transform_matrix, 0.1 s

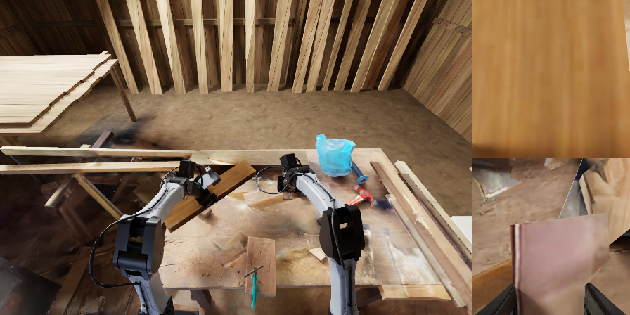R 517 -165 110, 45 -5 -89, -6 -100 2, 43. L 446 178 144, 44 -45 -78, -76 -65 -5, 85. Camera -81 28 899, 70 5 -71, 6 -100 -1
right matrix: 0.891 -0.058 0.451 0.517 -0.041 -0.998 -0.046 -0.165 0.453 0.022 -0.891 0.110; gripper: 0.043
left matrix: 0.481 -0.758 0.440 0.446 -0.612 -0.650 -0.451 0.178 0.628 -0.052 -0.777 0.144; gripper: 0.085

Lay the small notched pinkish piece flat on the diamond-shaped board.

right matrix: 0.887 -0.058 0.459 0.564 -0.048 -0.998 -0.033 -0.207 0.460 0.007 -0.888 0.112; gripper: 0.036
left gripper: 0.043
